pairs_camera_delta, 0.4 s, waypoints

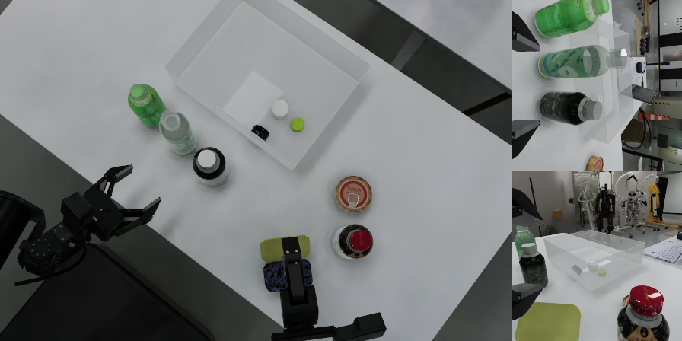R 59 138 833, -10 -83 55, 6 55 83, 67. L -213 29 926, 67 -52 52, 67 73 -13, 77. Camera 1027, 0 -18 -98

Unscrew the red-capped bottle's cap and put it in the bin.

R: position x=+26 y=+8 z=-13 rotation rx=-9.0 ry=+11.9 rz=-3.8 grip=-1 | L: position x=+0 y=+0 z=+0 grip=+1
